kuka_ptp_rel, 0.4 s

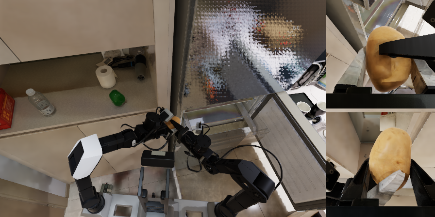R joints 46 88 -33 -60 -3 84, 304 -45 336, 73 69 1, 1 1 -100, 55. L joints -56 100 -86 9 12 1, 308 -47 334, 60 -63 -50, -73 -69 0, 60. Camera -94 -30 1048, 57 4 -82, 6 -100 -1

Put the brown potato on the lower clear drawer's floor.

R: PTP_REL {A1 0.16, A2 -0.11, A3 -0.11, A4 0.08, A5 -0.07, A6 0.00}
R: GRIP(13.4)
L: PTP_REL {A1 0.06, A2 0.00, A3 0.18, A4 -0.29, A5 -0.04, A6 0.09}
L: GRIP(79.0)
